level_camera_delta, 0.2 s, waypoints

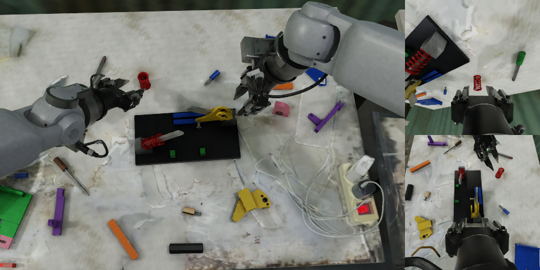R 78 867 397, -35 94 -2, -7 -1 100, 41. L -166 935 482, 34 71 61, -88 1 48, 47. Camera 996, 0 94 35, 100 0 0

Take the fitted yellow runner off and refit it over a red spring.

R500500500500500500499 L499500502500499500501
